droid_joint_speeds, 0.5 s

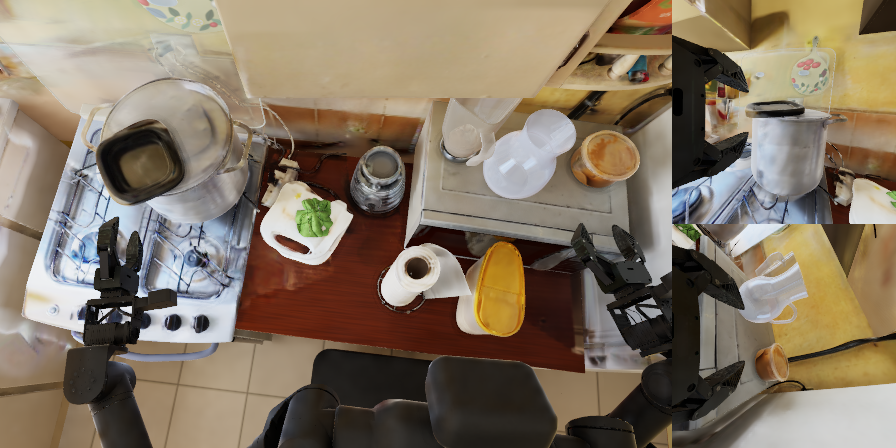R joints 6 -21 -43 -142 -72 68 -7, 472 -324 360, 94 24 -23, 17 -94 -31, 93. L joints 54 43 62 -94 -22 -25 -3, 355 703 330, 97 20 -12, -11 -8 -99, 77. Camera 123 197 1244, 29 4 -96, 12 -99 0

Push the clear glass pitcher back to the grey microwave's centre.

[-0.47, 0.39, 1.91, 0.14, 0.87, -0.26, -1.92, 0.03, 0.00, 0.00, 0.00, 0.00, 0.00, 0.00, 0.00, 0.20]
